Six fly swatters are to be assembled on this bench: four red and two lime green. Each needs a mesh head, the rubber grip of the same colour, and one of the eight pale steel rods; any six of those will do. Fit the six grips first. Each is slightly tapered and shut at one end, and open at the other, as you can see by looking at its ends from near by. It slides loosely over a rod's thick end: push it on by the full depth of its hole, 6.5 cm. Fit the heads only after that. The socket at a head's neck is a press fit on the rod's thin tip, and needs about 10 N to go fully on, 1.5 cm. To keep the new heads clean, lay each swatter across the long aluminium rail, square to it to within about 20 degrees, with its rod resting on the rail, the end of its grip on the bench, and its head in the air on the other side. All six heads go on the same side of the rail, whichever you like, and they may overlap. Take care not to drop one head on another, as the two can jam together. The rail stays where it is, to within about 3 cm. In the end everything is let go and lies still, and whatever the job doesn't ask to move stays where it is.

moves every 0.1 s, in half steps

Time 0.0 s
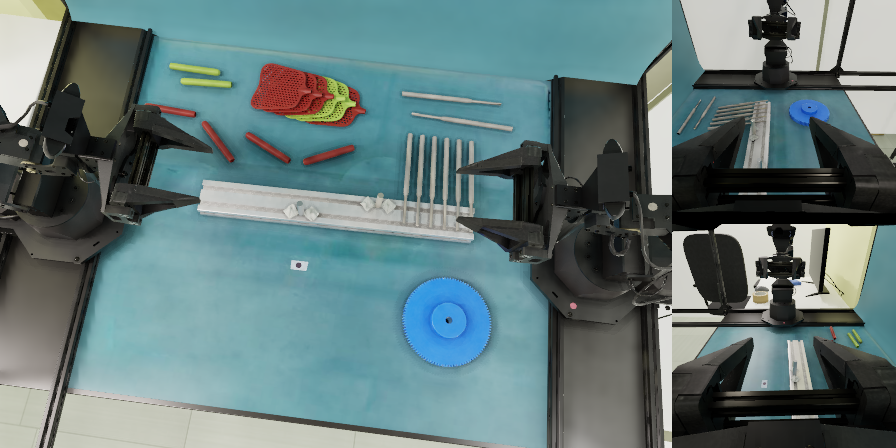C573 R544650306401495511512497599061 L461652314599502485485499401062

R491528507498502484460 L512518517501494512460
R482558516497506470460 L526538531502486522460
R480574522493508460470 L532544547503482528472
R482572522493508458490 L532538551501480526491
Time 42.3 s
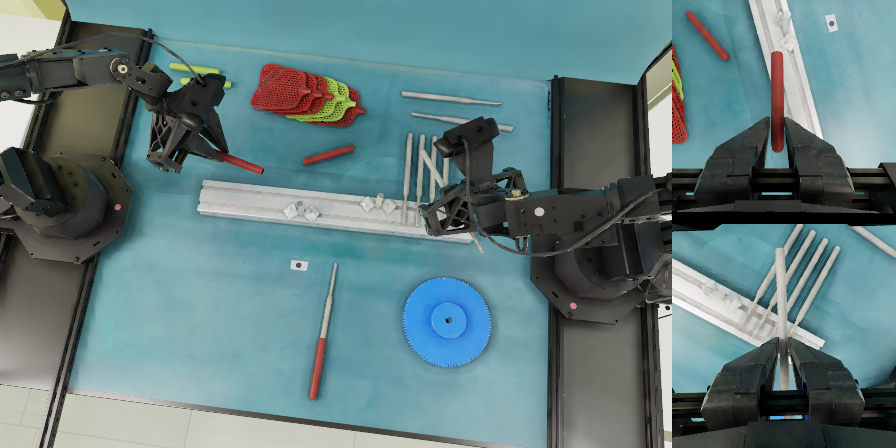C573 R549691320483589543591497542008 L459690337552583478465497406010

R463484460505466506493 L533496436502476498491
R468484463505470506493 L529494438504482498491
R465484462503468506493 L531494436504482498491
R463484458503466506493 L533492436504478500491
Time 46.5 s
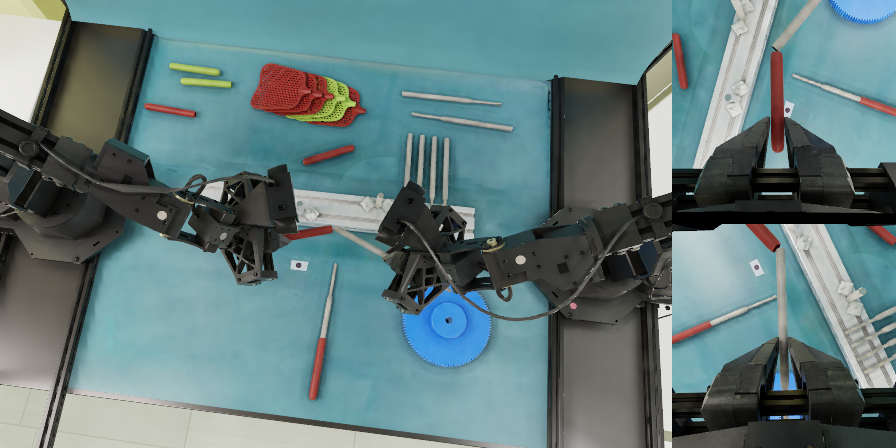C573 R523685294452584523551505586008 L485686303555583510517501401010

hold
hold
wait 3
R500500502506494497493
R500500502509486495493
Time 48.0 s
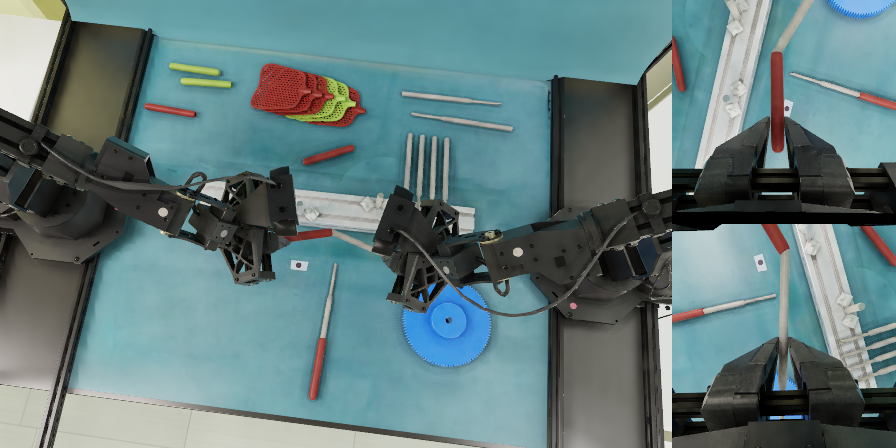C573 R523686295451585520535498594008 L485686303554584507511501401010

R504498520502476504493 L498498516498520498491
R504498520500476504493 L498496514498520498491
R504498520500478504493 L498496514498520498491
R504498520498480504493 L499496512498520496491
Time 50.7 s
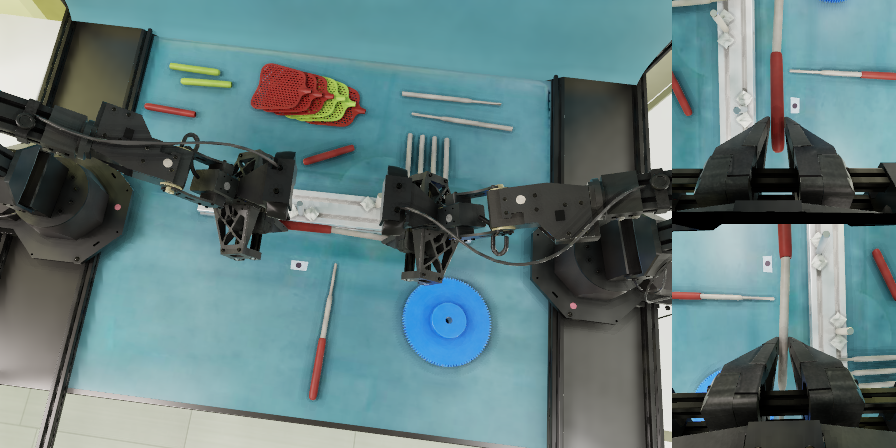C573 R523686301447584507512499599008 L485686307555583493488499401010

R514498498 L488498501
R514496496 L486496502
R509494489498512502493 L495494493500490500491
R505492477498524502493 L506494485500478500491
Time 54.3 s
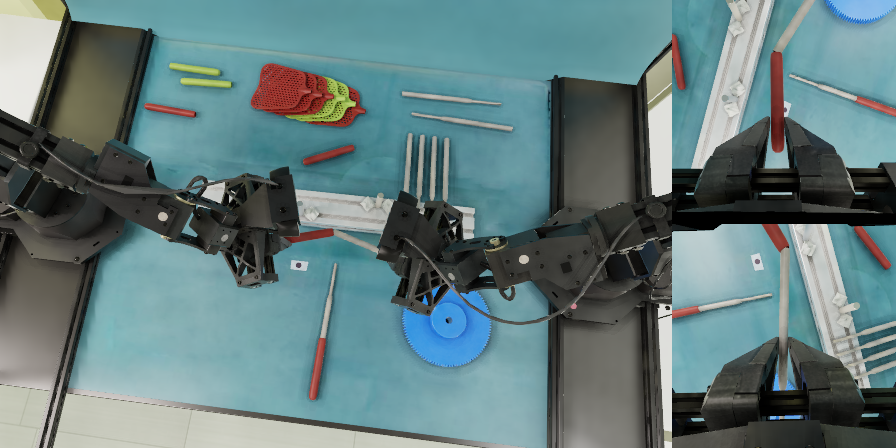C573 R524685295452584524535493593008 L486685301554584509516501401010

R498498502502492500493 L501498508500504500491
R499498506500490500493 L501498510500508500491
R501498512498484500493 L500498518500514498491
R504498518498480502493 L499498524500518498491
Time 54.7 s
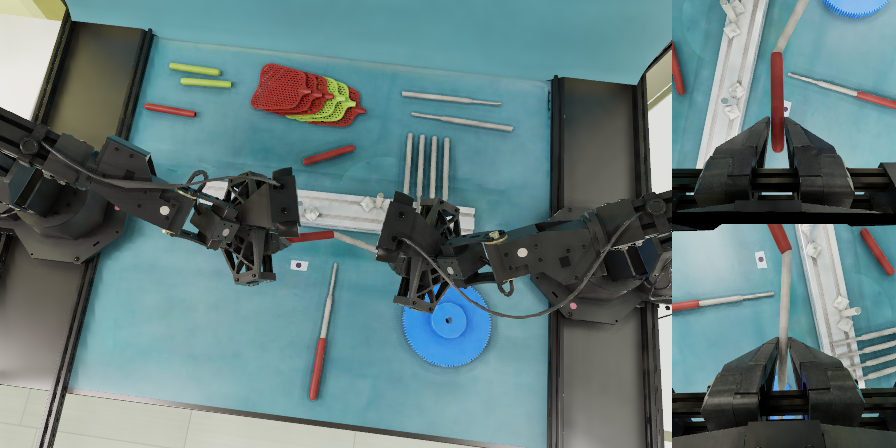C573 R524685295451585521528493596008 L486685302554584506509501400010

R504498522498480504493 L499498524500520498491
R504496520496480504493 L501496524498520498491
R504498518494482503493 L501496522498520498491
R504498518494484503493 L501496522496520496491
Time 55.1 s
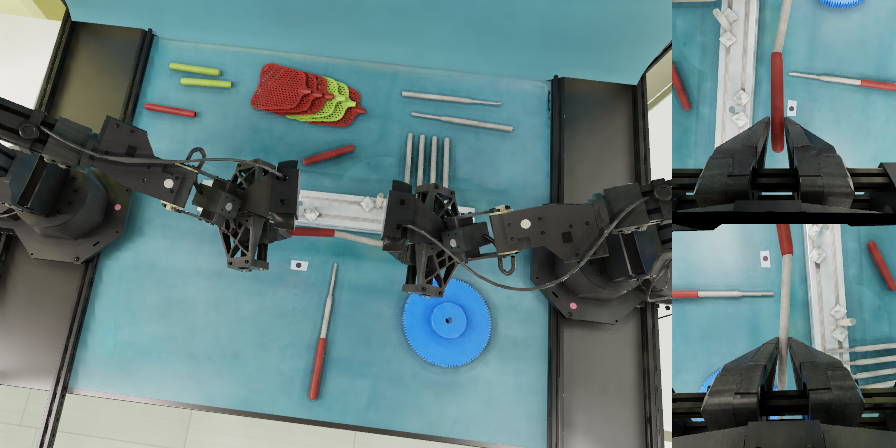C573 R524685299449585513516495599008 L486685305554584498493501400010

R504500514494492503493 L500498516496512496491
R505500511494492503493 L498498514496508498491
R505500511494490503493 L497498512498512498491
R501502510494496503493 L495500513498510500491
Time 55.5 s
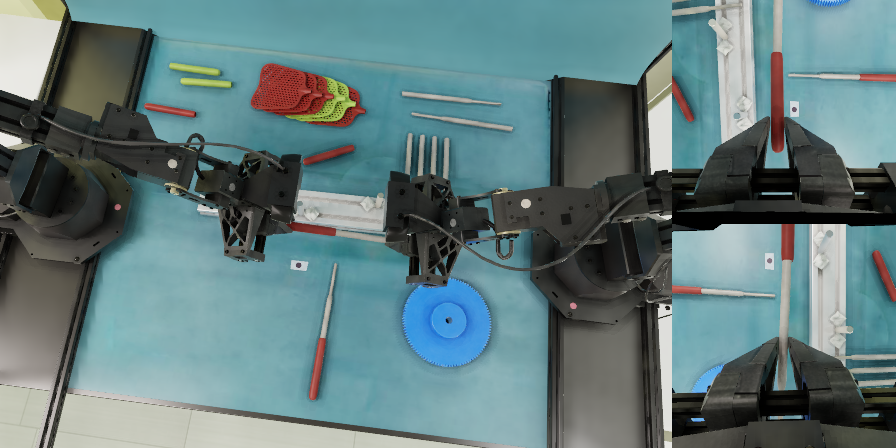C573 R524685300447584507509497600008 L487685307555583492485501401010

R499502510492502501493 L495500513498506500491
R501504506 L494502505
R502504504 L494502503
R502504504 L494502503
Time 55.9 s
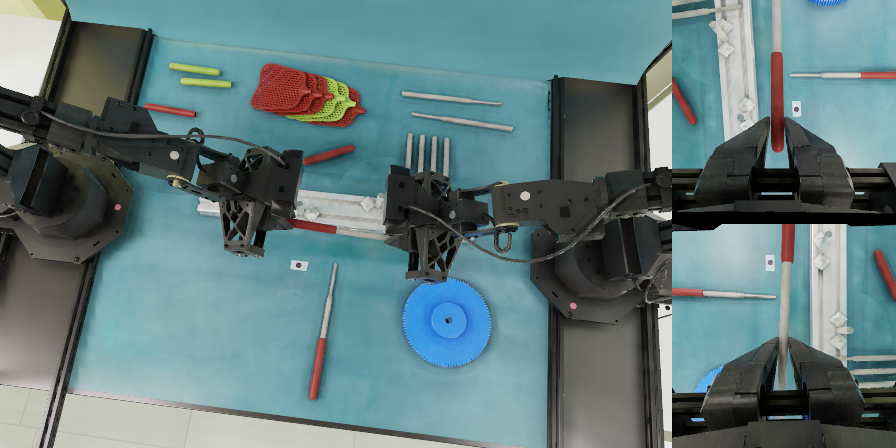C573 R524684301446584505510500600008 L487684308555583490483500402010

R502504504 L494502503
R502504504 L494502503
R502504502
R502504502
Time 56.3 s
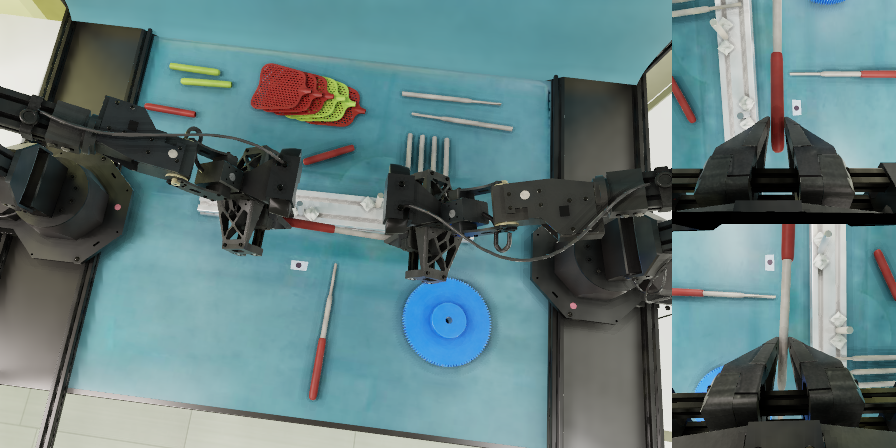C573 R524685301446584505510500600008 L486685308555583490483500401010

R502504502
hold
hold
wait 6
R488500501 L514498496
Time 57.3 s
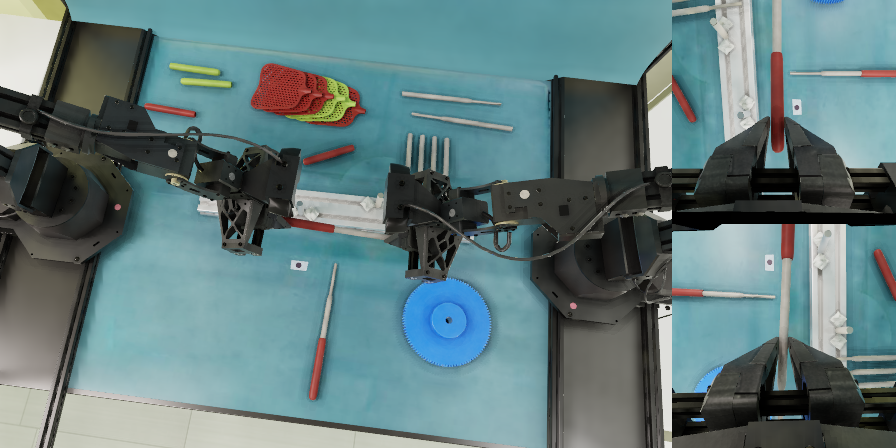C573 R523685301446584505510500600008 L486685308554583490483500401010

R478500502 L524500495
R478498502 L526498495
R474492503 L530492495
R472488503 L528494495
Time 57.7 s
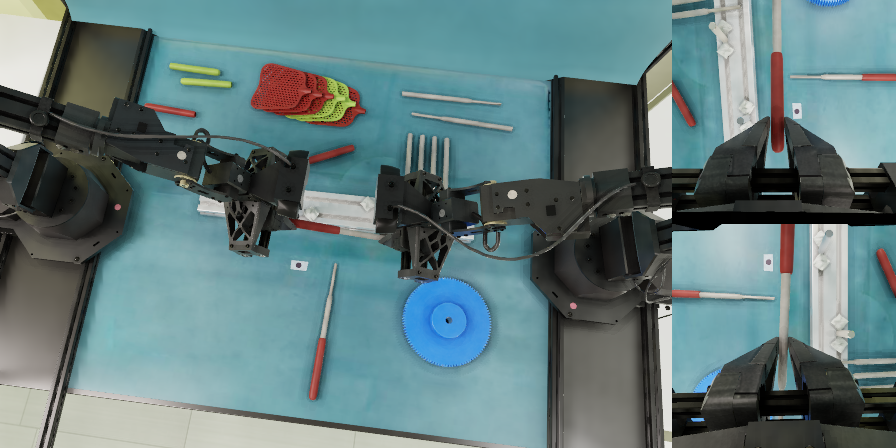C573 R521687302448585505510500599008 L489685308554584490483500401010

R472486503 L528494495
R474486503 L528494495
R474486503 L528496495
R472486503 L526496497
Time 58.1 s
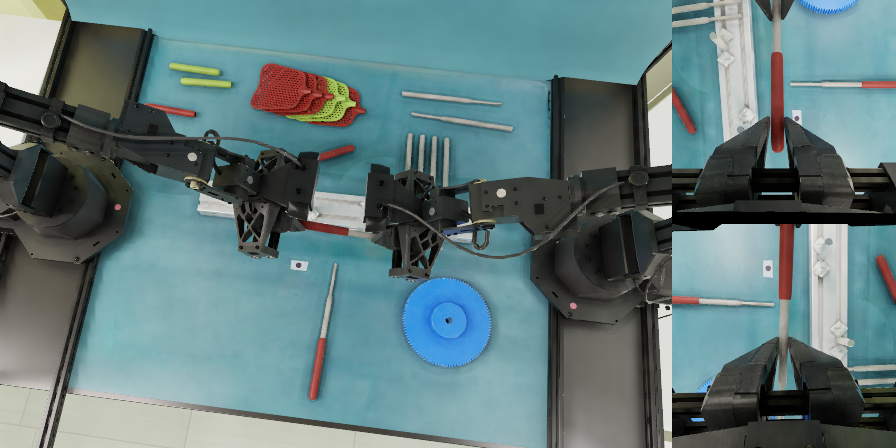C573 R518687302448585505510500599008 L492685307554583490483500402010

R478484501 L522496498
R484484500 L514496496
R488486499 L510496497
R490486499 L510496497
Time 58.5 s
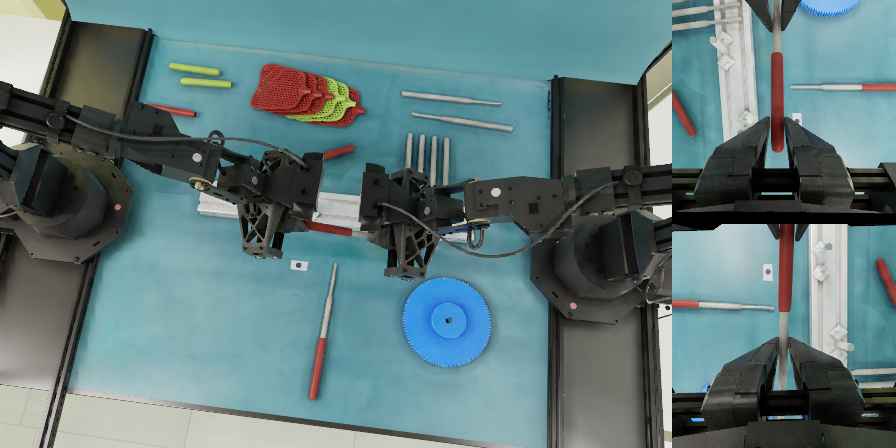C573 R517687302448585505510500599008 L493685307554583490483500402010

R490484499 L510496497
R492488499 L508498497
R494490499 L506498497
R494490499 L506498497
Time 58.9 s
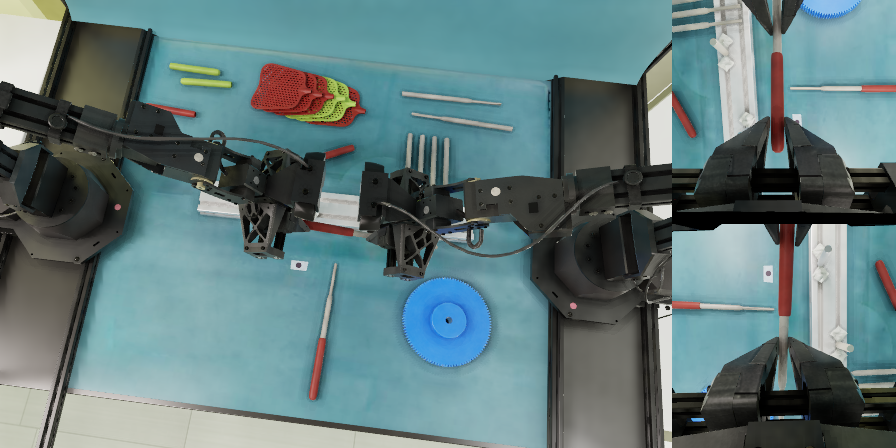C573 R517686302448585505510500599008 L493685307554584490483500402010

R494492499 L504498498
R494492501 L504498498
R494492501 L504498498500500498527
R494492499 L504498498500500498527
R494492501 L504498498500500498520
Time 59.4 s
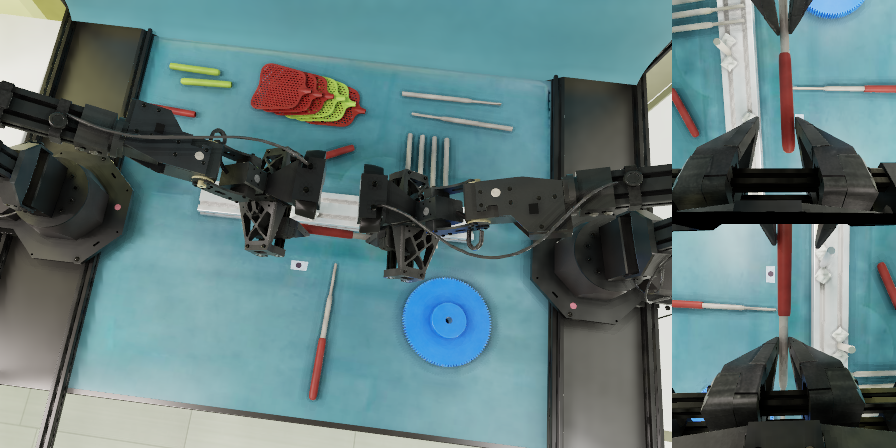C573 R516686302447585505509500600008 L494685308554583491483500401034

R496494504 L504498496
L501498494
L499500494
R504504500 L500502496
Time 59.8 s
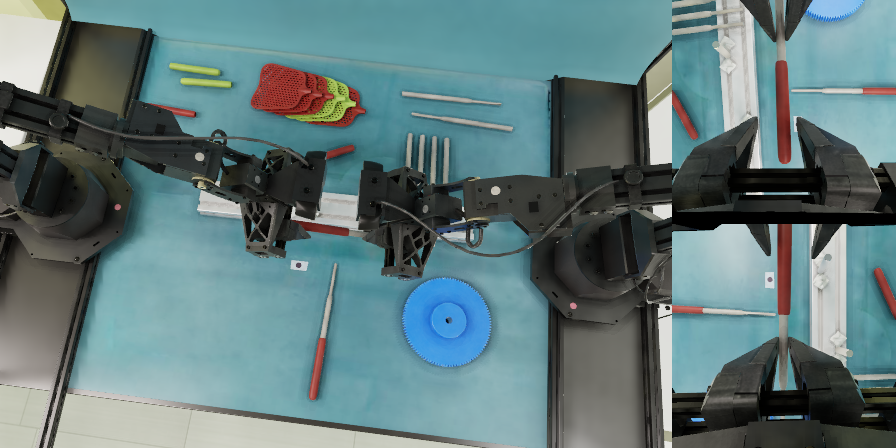C573 R515685302446584505510500600008 L494685307555583490483500401035

R504504500 L487476512
R504504500 L477452527
R504504500 L475442531
R509516489502494500493 L463462548502498498484
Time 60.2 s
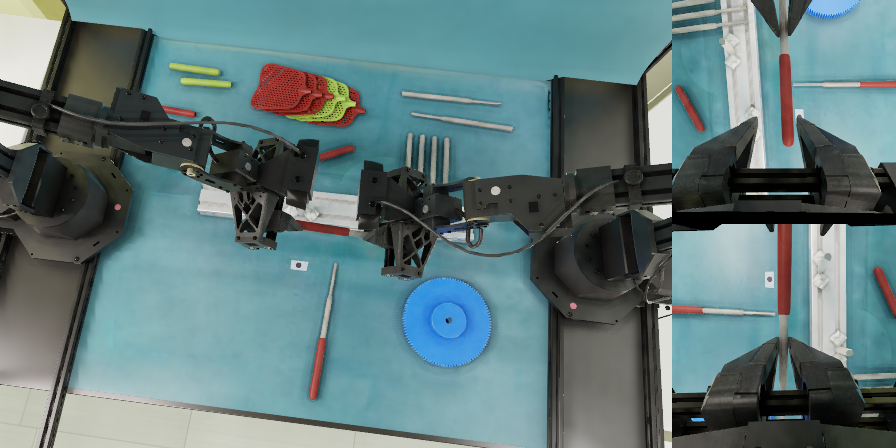C573 R516685302446584505510500600008 L491679310555583490482500402032

R512530481502488500493 L450484558504498500484
R515536472502484500493 L437502566504498502491
R513528474500488498493 L453508548
R505522475500482498493 L451514546
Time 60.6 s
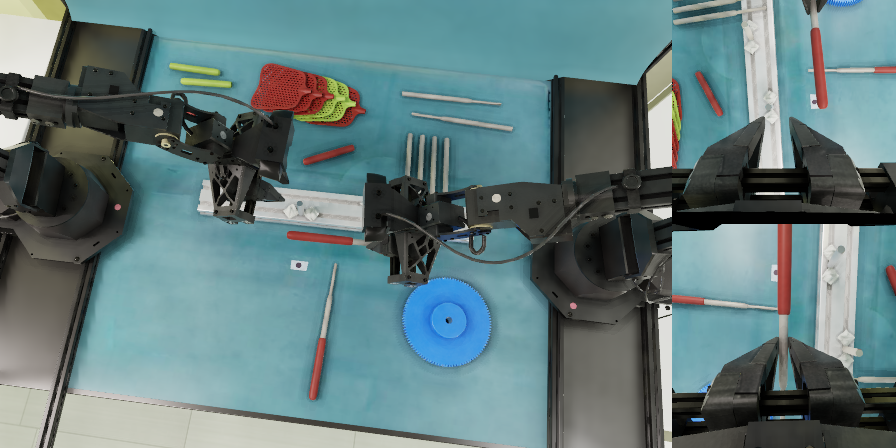C573 R517689300446584502503500600008 L484677318555583491482502402020

R501522476502474498493 L443522551502500502500
R499524474500470498493 L435524562
R500522482500482498493 L453518546
R500520484498484498493 L453520544500496502500
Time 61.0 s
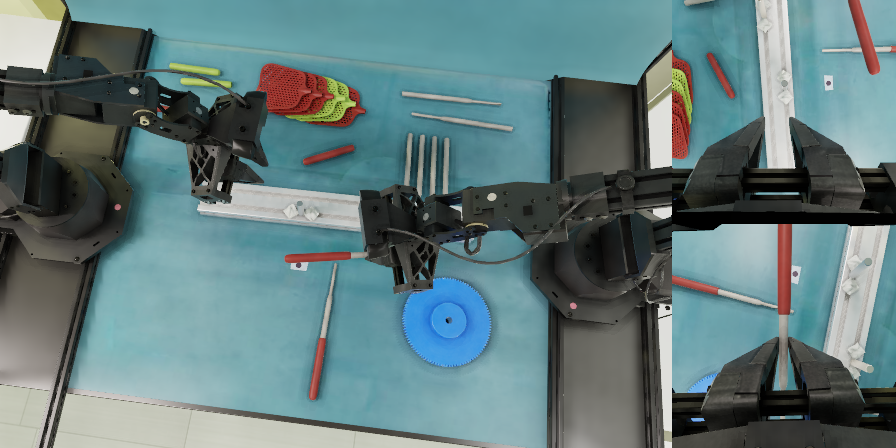C573 R516691296446584494488499599008 L476679326556583492481503402020

R498524482500478498493 L445522549502498502500
R496524480500474498493 L434526560
R498520486500484496493 L453522544
R496518484500482498493 L452522542500496504500
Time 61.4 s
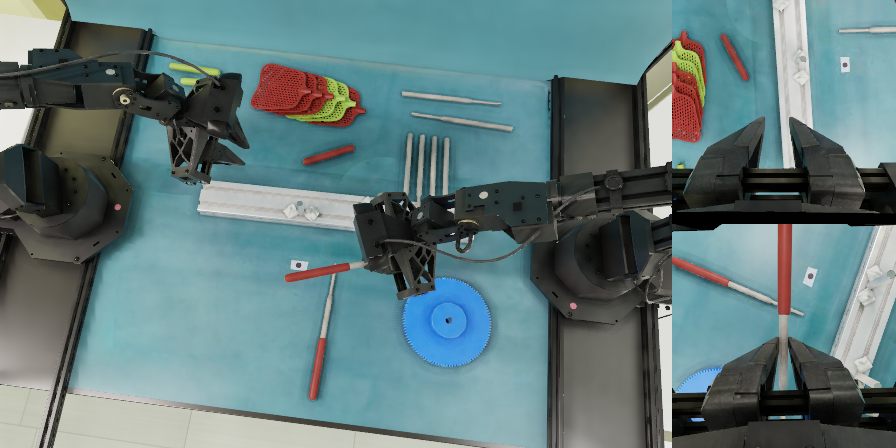C573 R516694293447584487474499597008 L468681334557582493481505402020

R494516481500476500493 L443526545
R489516477498472500493 L432530556501498506500
R492510485498484498493 L450524540498496504500
R490508485498484498493 L452524536498496504500
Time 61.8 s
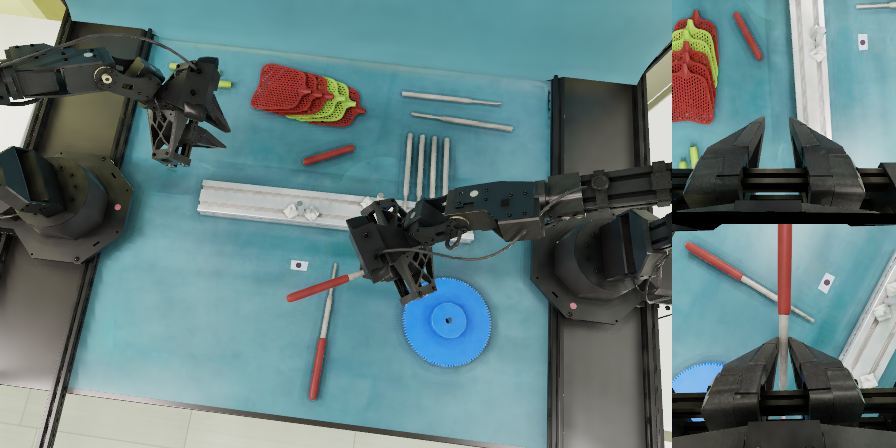C573 R515696290450584480461499592008 L460683342557582495481507402020

R490508481500478500493 L444526541
R488510479498472502493 L434532554498498504500
R490508485498482500493 L452524538496496504500
R490508485498484500493 L451524532496496504500
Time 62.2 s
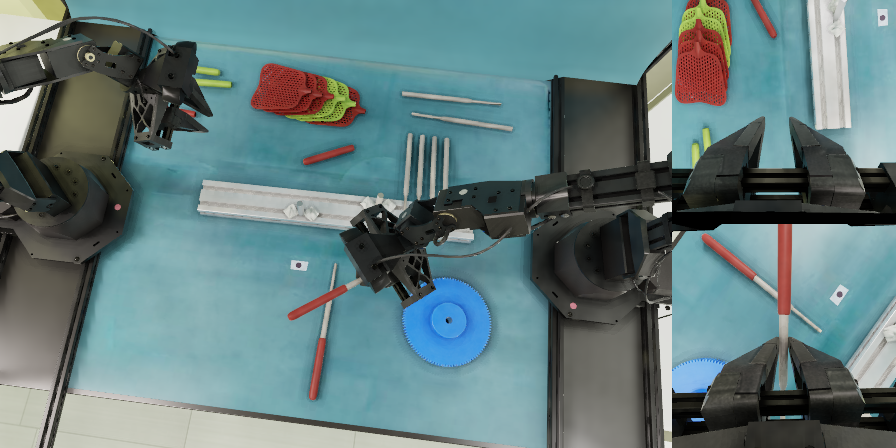C573 R514698287453584473449498586008 L452685351556582497481509402020

R488510481500478500493 L446526534
R487512477500472500493 L433530550496498502500
R490506483498482500493 L453524533494496503500
R490506485498482500493 L453526532494496503500
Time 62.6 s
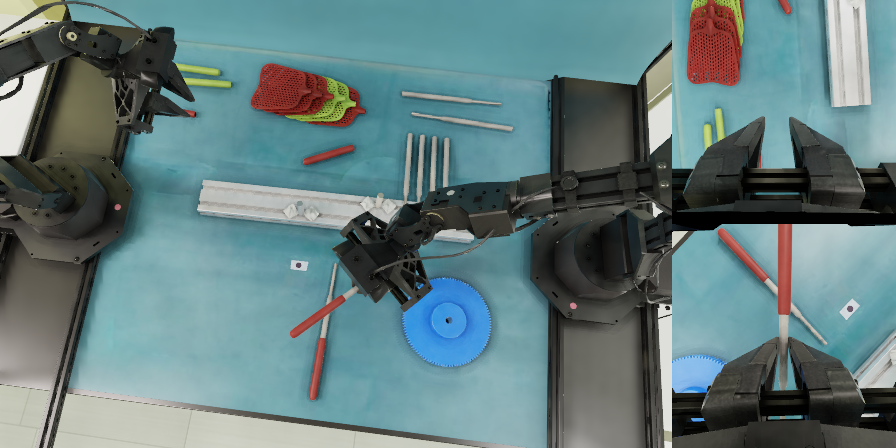C573 R512699284457584468437498578008 L444687359557582498480512403020

R490510483498476500493 L449530532
R490512479498472500493 L435532546494496503500
R492508483498482500493 L453526528494496501500
R492508483498482500493 L457528525494498501500
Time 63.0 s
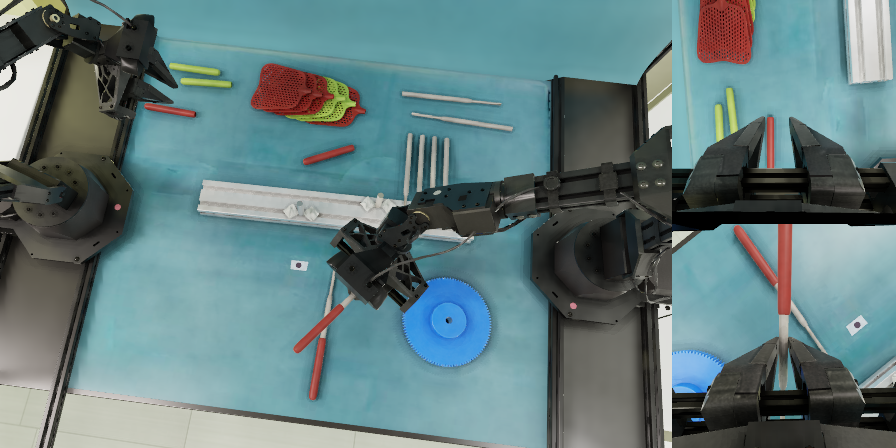C573 R511701282462584462427498569008 L435690367556583500480514403020

R490510479498476502493 L453532532494500501500
R489512477498472502493 L439536543494498501500
R492506483498482500493 L457524527494496499500
R492508483498480500493 L465532524494496499500
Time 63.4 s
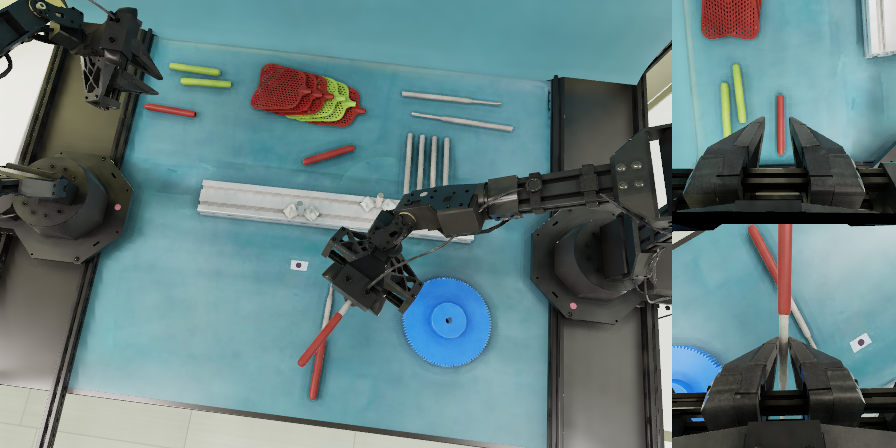C573 R510704279466584457419497558008 L427694373556583500480514403020

R492510479498474500493 L465544528
R491516475498470500493 L456554537496498498500
R491516475498470500493 L467568526
R493516477498470500493 L481578512498498496500
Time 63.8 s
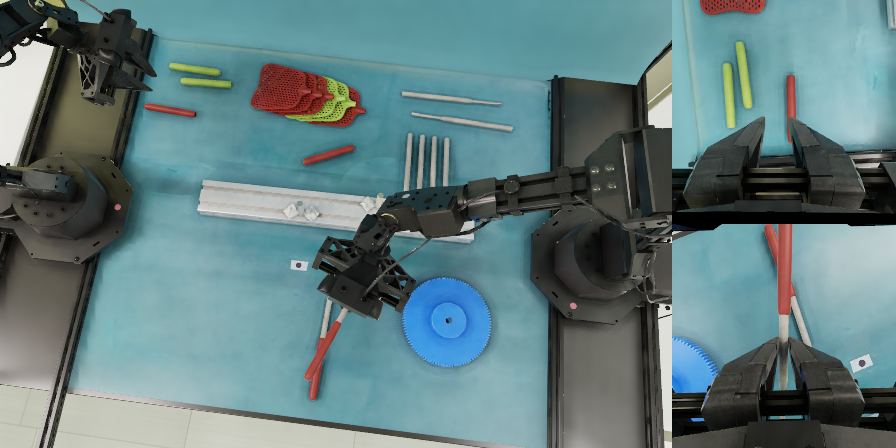C573 R508707277474584453410497544008 L422703380556583501479516404020

R493516477498470502493 L490588499498498496500
R496508480498480502493 L493562491496496498500
R495514476496474500493 L494532487492494499500
R493520475496464500493 L496514484492496497500
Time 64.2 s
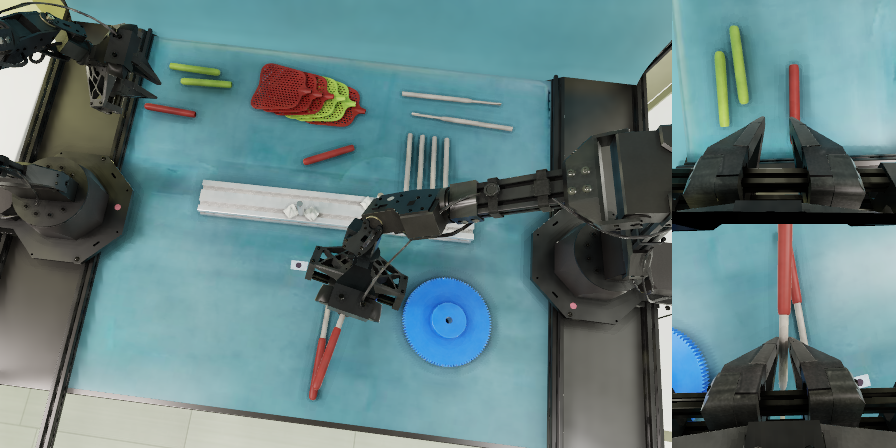C573 R507710275481584449405496530008 L421711381556583503479518404020

R495532472496462498493 L498510482492498497500
R497536474498470496493 L498508482494498497500
R498532478498476496493 L498510482492498499500
R500522482498484498493 L498508486494498499500
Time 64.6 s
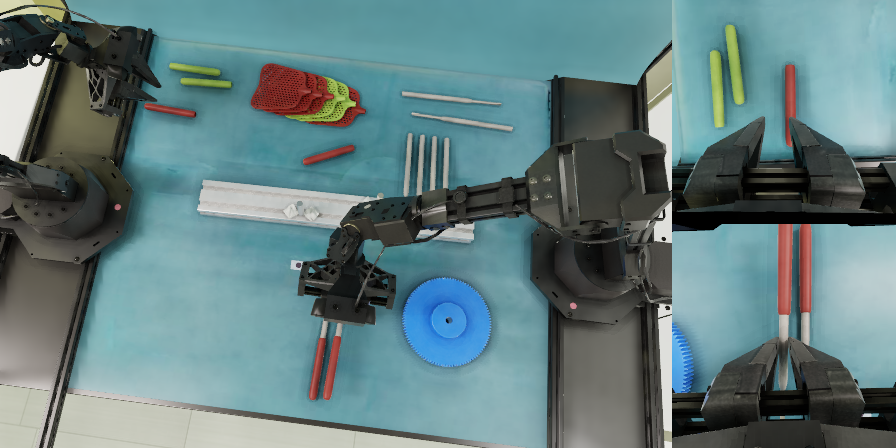C573 R506716273491584446401498514008 L420712380556583502480516403020

R502516486498490498493 L499504490
R501514488498494498493 L499502494
R503514488498496496493
R503512488
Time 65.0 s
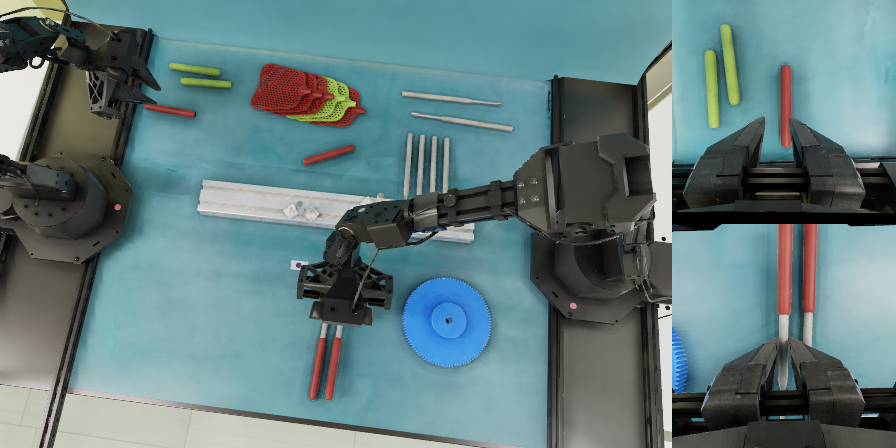C573 R506720273493584446401500512008 L420712379557582501480515403020

R503512488498496496493
R503512488
R503508488
R503506490
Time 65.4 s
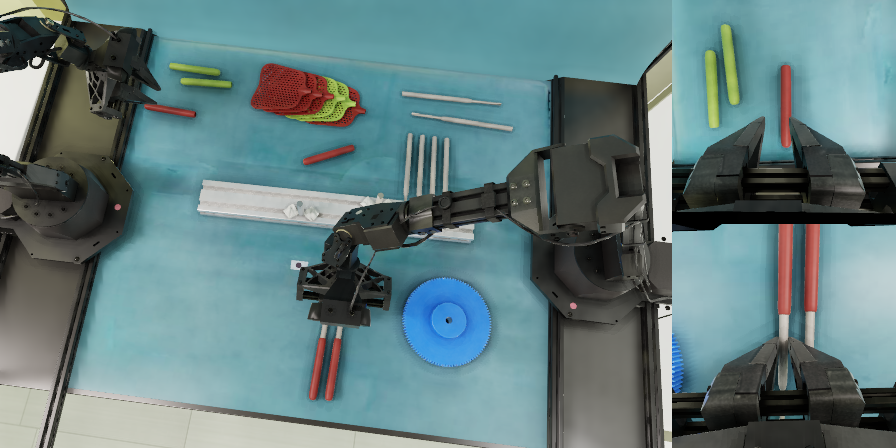C573 R506722273495584446401502512008 L420712379557582501481515403020

R503502490
R501498488
R503496488
R503498488
R503498488
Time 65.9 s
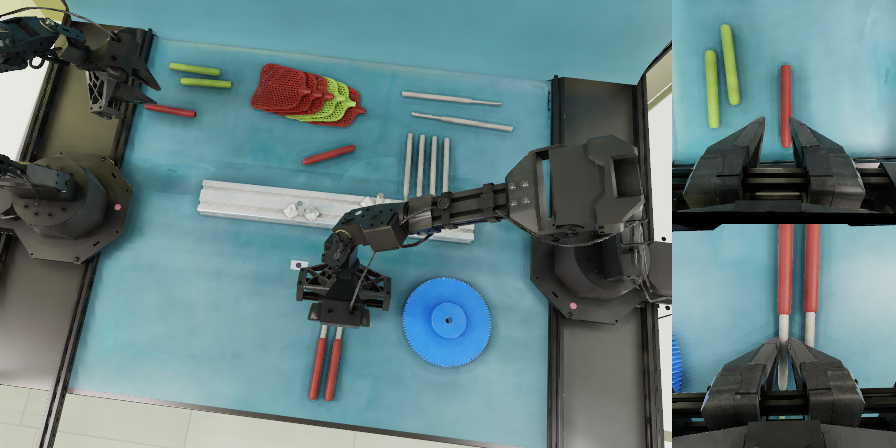C573 R506722273495584445401502512008 L420712379557582501481515403020

R503498492
R503498494
R502498496
hold
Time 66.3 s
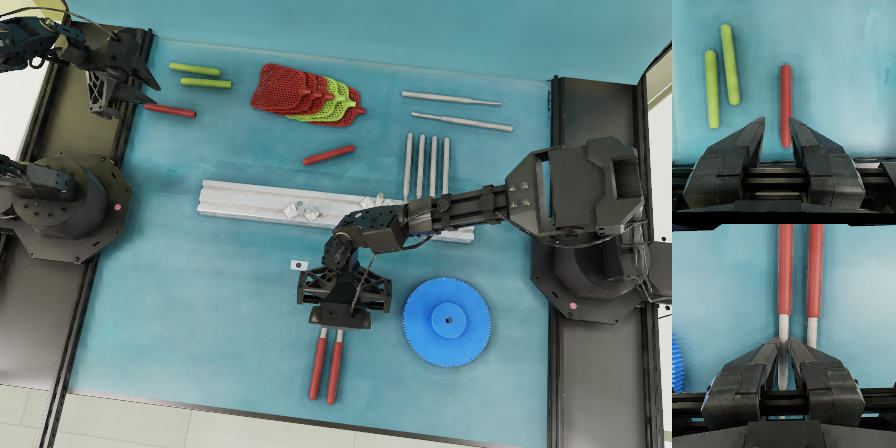C573 R507722271496583445401502511008 L420712379557582501481515403020

hold
hold
R500498500500500500514
R500498502500500500511
R500498502500500500508
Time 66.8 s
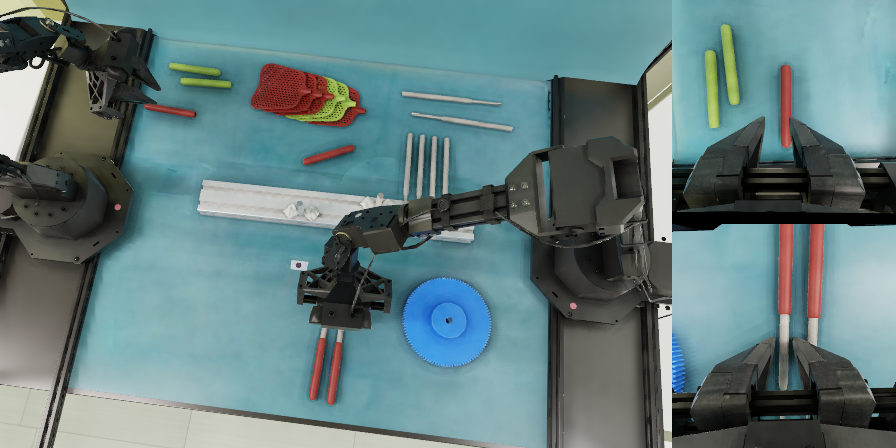C573 R507722271496583445401502510018 L420712379557582501481515403020

hold
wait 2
R498490500
R498482500500500502500
R498468500501500506500
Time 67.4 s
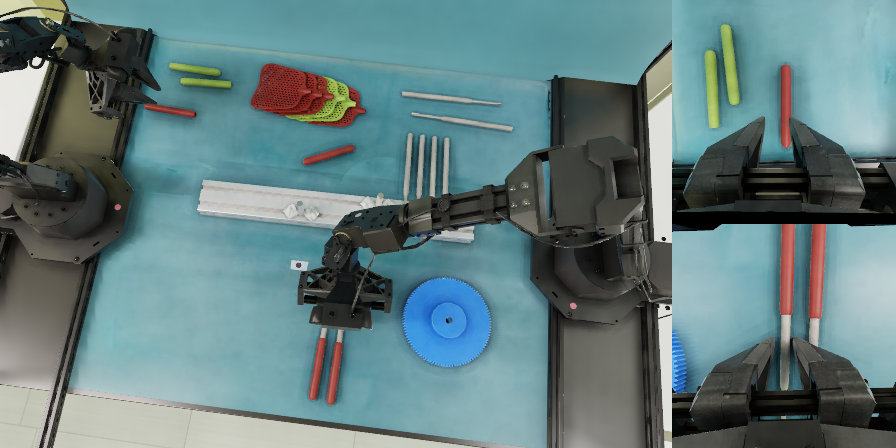C573 R507721271496583444401502510018 L420712379557582501481515403020

R496456500501500510500
R498434500501510508500
R502422502502520502500
R504426504502532498500
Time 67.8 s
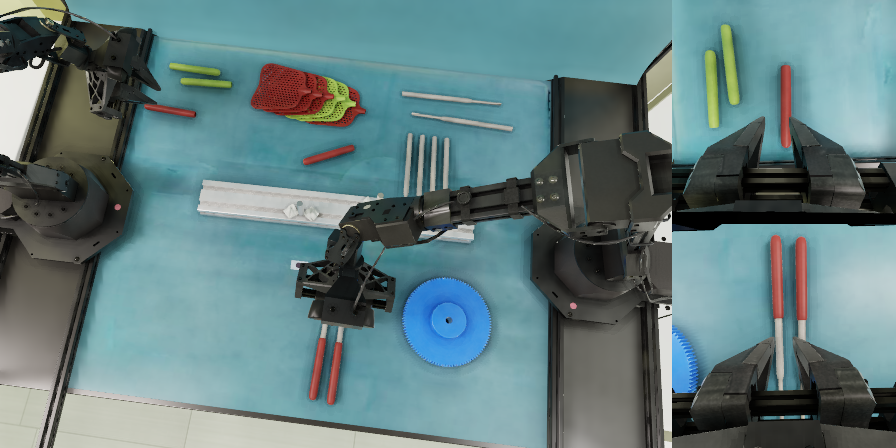C573 R505710272489583446402498518018 L420712379557582501481514403020

R506436503504538498500
R511446507504542498500
R515450510504544498500
R518456518502544498500
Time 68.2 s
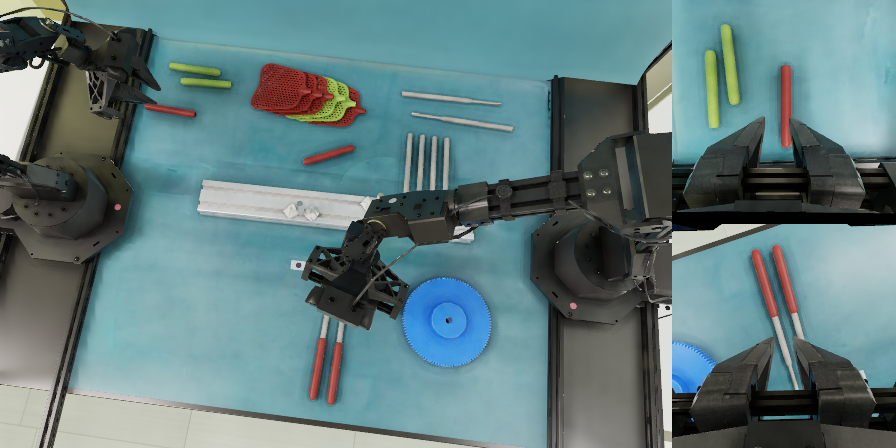C573 R506700274477584452410500544018 L420712379557582501481515403020

R521458524502544500500
R526468531502544500500
R528474535504544498500
R531484541504544496500
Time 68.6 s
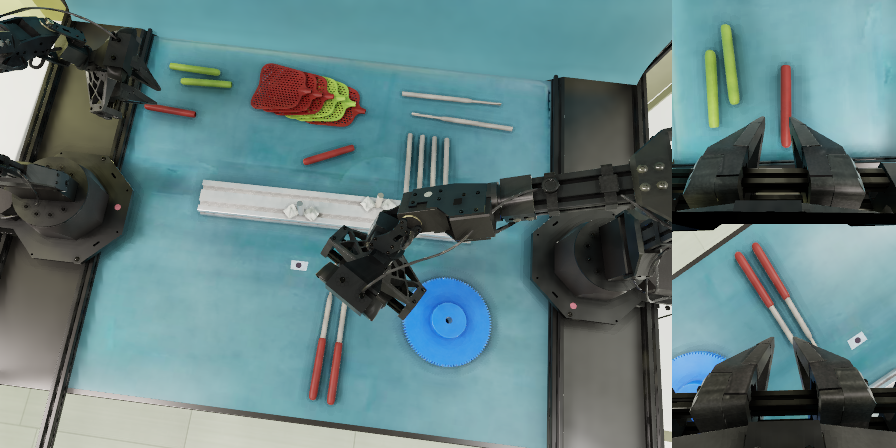C573 R510694278466585461425501566018 L420712379557582501481515403020

R533490545502546498500
R534498548502546498500
R532500551502546498500
R532502551502546496500
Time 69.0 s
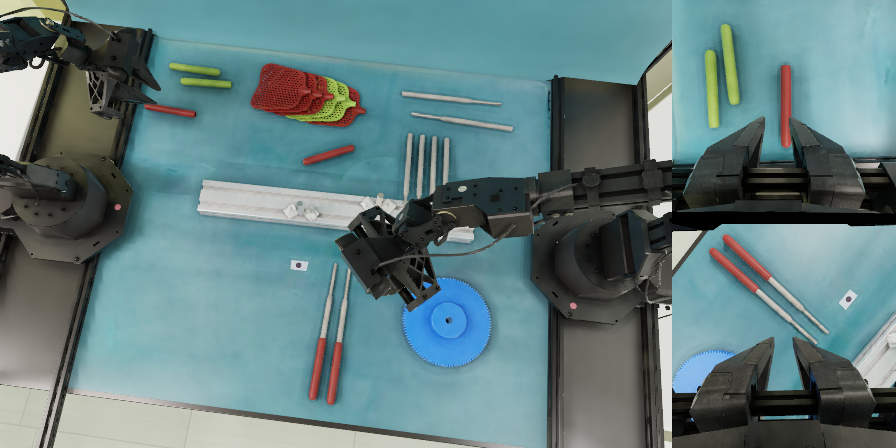C573 R516692285458586472447502585018 L420712379557582501481515403020

R532506551502546496500
R534508550504546498500
R534508550504546498500
R532506551502544498500
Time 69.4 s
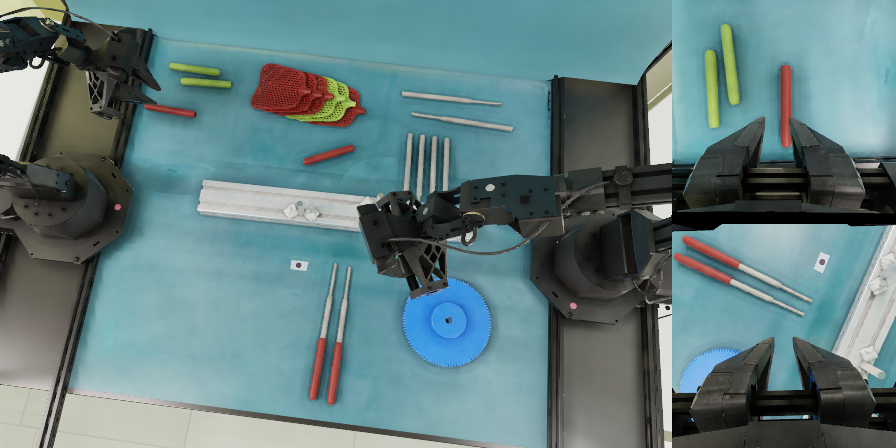C573 R521692293454587485474502596018 L420712379557582501481515403020

R532506551502544498500
R534508550502544496500
R534508550502544496500
R532510551502544496500
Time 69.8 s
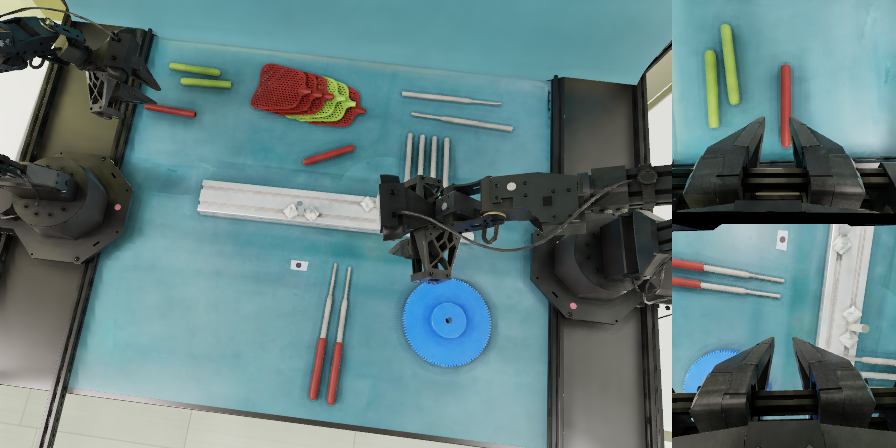C573 R526692301453588498502504600018 L420712379557582501481515403020

R534510550502544496500
R536510550502544496500
R536510550502542496500
R534510550502542496500
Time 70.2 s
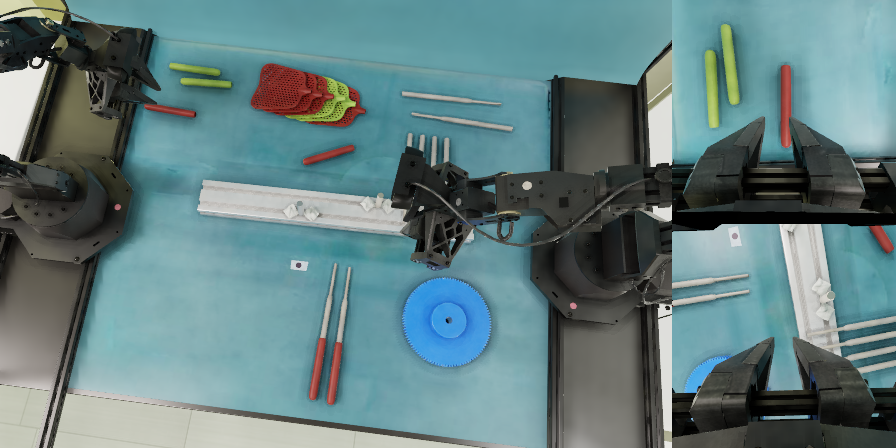C573 R532692309455589510530504595018 L420712379557582501481515403020

R536510550502544496500
R536510550502544496500
R536510550502542496500
R536512550502542496500
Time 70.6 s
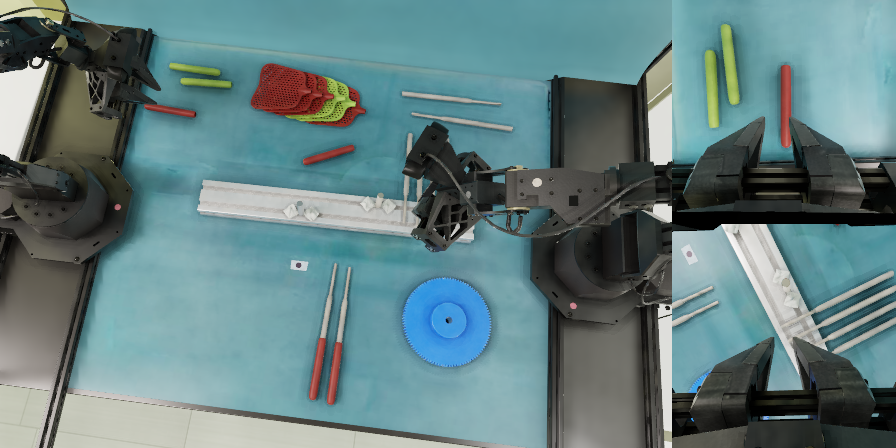C573 R538692317461589521556505583018 L420712379557582501481515403020

R536510550502544496500
R536510550500544496500
R536510550500544496500
R536512550500544496500
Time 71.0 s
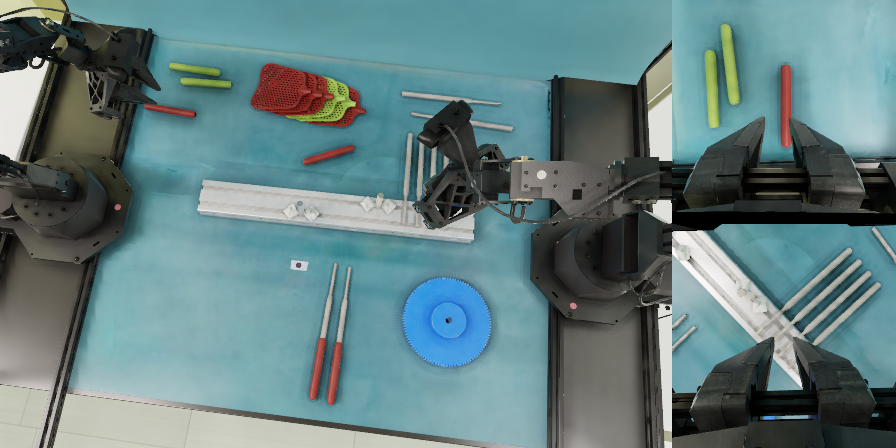C573 R543691325468590530577506564018 L420712379557582501481515403020

R536514548500544496500
R538518548500544496500
R538522548500544496500
R535530546499542494500
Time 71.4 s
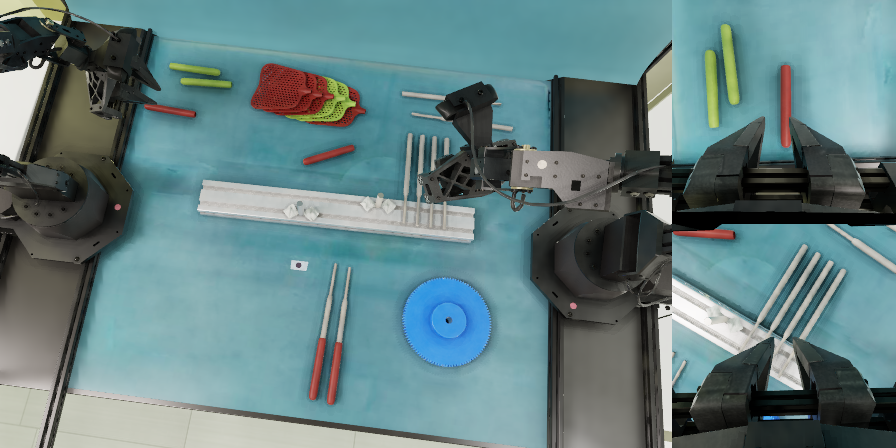C573 R549692332477590536592507539018 L420712379557582501481515403020

R535536544499544494500
R530546537499544494500
R528552531499542494500
R523560524499542494500
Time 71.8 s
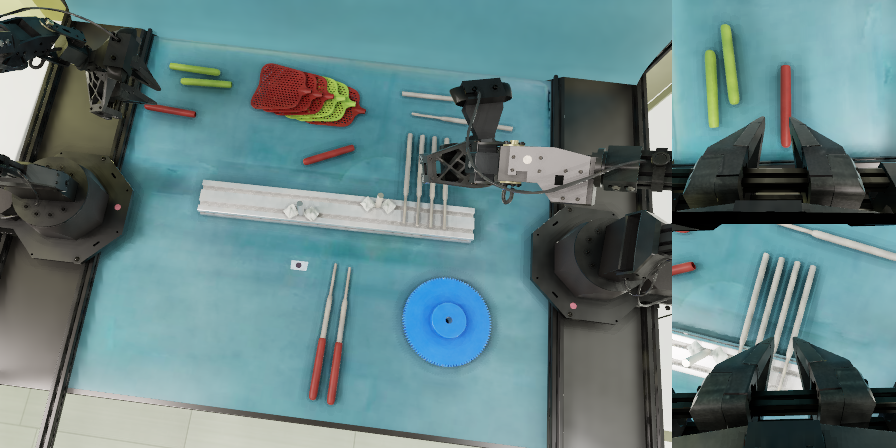C573 R553698338488591540599508511018 L420712379557582501481515403020

R518558518499540494500
R514546513499526494500
R511540509501514494500
R509538507502510496500
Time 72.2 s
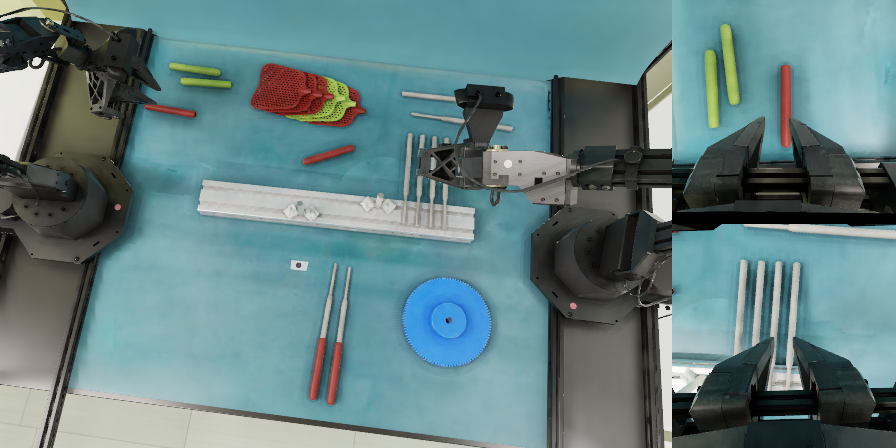C573 R554704339495591540600508494018 L420712379557582501481515403020

R509536505502508496500
R508534503502506496500
R508532503501506494500
R508530503501504494500
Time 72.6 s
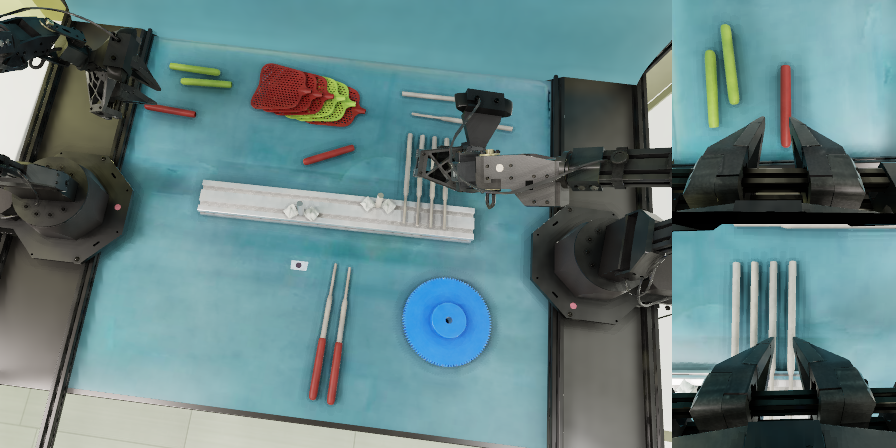C573 R554708340497591541599508489018 L420712379557582501481515403020

R508530503501504494500
R508528501502504496500
R508522501
R508518499
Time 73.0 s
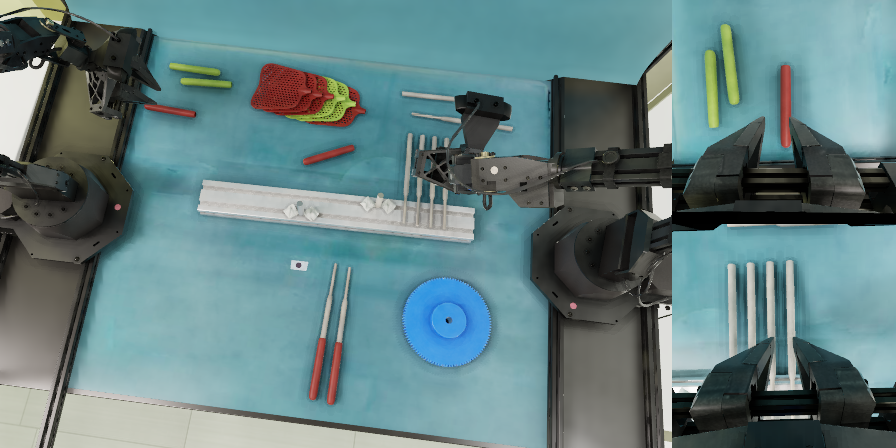C573 R554710340498591541599509485018 L420712379557582501481514403020

R508516499499498494500
R508514499499498494500
R508512499499498494500
R508512501501498494500
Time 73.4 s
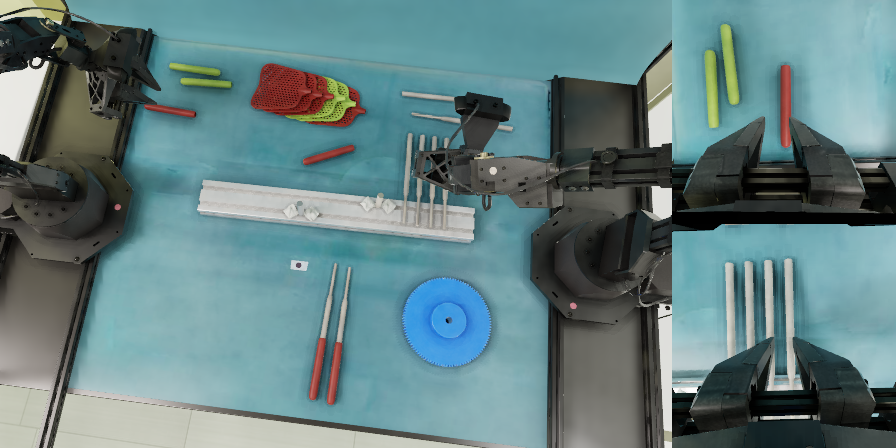C573 R555711340499591541599508485018 L420712379557582501481514403020

R508510501
R506506499
hold
hold
